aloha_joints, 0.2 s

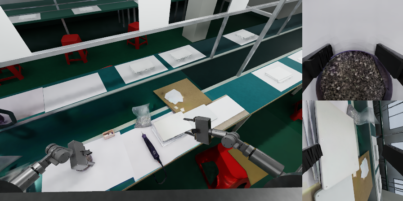R joints 108 -51 -125 -81 -115 -25 78, 580 -274 154, 54 69 -49, 55 15 82, 96. L joints 91 75 -75 -82 -21 63 37, 416 373 21, 17 -35 -92, -90 -44 0, 71. Torso joints 252. Base. Camera 60 -2 1017, 66 -3 -75, -2 -100 2
[1.580, 1.317, -1.301, -1.434, -0.374, 1.092, 0.641, 0.74, 1.879, -0.895, -2.177, -1.417, -2.011, -0.441, 1.362, 1.00, 0.252, 0.000, 0.000, 0.000]

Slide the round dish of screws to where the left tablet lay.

[1.601, 1.303, -1.311, -1.450, -0.387, 1.087, 0.649, 0.73, 1.879, -0.895, -2.177, -1.417, -2.011, -0.441, 1.362, 1.00, 0.252, 0.000, 0.000, 0.000]
